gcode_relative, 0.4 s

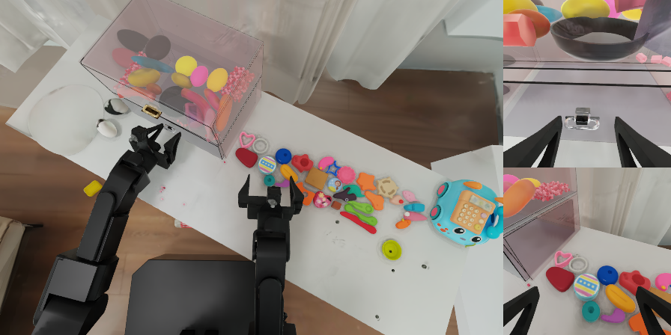R 449 -236 119, 94 -2 -35, -2 -100 1, 99. L 588 40 74, 86 -40 -30, -42 -91 0, 54. Camera 339 -188 686, 24 0 -97, 2 -100 1

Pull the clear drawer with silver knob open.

T2 G91 G1 X-0.1 Y0.3 Z0.3 A0.0 B0.0 C0.0 S55.4
